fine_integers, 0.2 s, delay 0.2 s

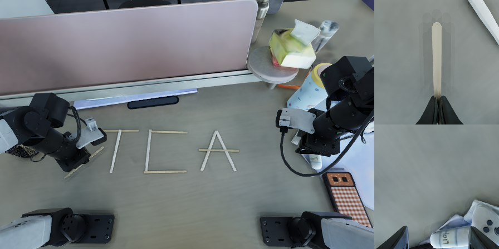R 220 -314 124, -1 0 -100, 93 -36 -1, 49. L 187 324 45, -3 0 -100, -67 -74 2, 4. Camera 60 -3 554, 44 1 -90, 1 -100 -1
22009,-31418,12377,-25902,-17753,150,4868,18654,32365,4511,29223,-11229,-514,441

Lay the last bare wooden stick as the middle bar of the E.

22012,-31414,12381,-25903,-17753,143,4950,19494,32504,5710,29313,-11413,77,0
